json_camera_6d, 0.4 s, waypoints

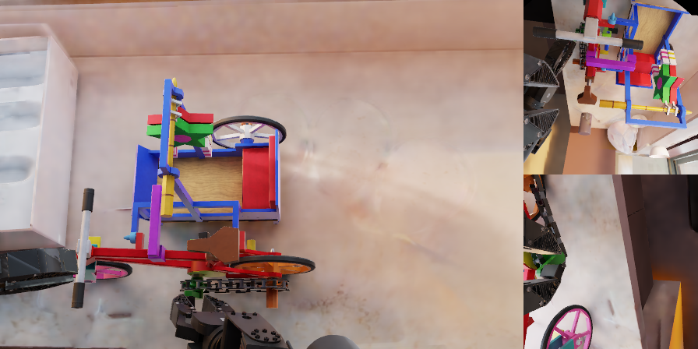R -101 186 802, -36 -10 93, -92 -13 -37, 31. L -216 101 616, 87 -5 49, 43 -40 -81, 29. Camera 909, -6 -33 -94
{"right": {"position": [-0.101, 0.186, 0.802], "rotation": [-0.154, 0.987, 0.042, -0.920, -0.127, -0.372], "gripper": 0.031}, "left": {"position": [-0.216, 0.101, 0.616], "rotation": [-0.238, -0.913, 0.330, 0.427, -0.404, -0.809], "gripper": 0.029}}

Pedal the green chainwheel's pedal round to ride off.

{"right": {"position": [-0.073, 0.193, 0.729], "rotation": [-0.152, 0.987, 0.043, -0.920, -0.125, -0.372], "gripper": 0.032}, "left": {"position": [-0.215, 0.101, 0.616], "rotation": [-0.238, -0.913, 0.331, 0.427, -0.404, -0.809], "gripper": 0.030}}
